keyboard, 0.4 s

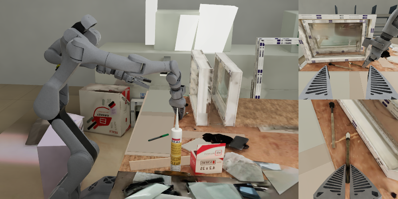R 203 815 1894, 17 93 32, 87 1 -49, 9. L -2 633 2035, 93 35 -9, -10 1 -99, 119. Camera 840, 0 34 94, 100 0 0

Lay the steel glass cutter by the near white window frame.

R> f1 w1 x7
